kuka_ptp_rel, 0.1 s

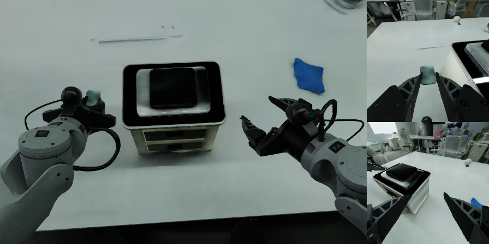R joints -59 -15 47 -123 79 29 -14, 491 -174 257, 74 40 -53, 48 -88 1, 79. L joints 57 -42 -48 -106 -85 41 45, 562 192 188, 75 -9 -66, -12 -99 -1, 33. Camera 216 10 879, 38 -4 -93, -5 -100 2

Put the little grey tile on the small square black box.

R: GRIP(80.4)
L: PTP_REL {A1 -1.93, A2 -2.76, A3 -0.25, A4 -0.98, A5 -2.88, A6 1.78, A7 5.56}
L: GRIP(22.4)
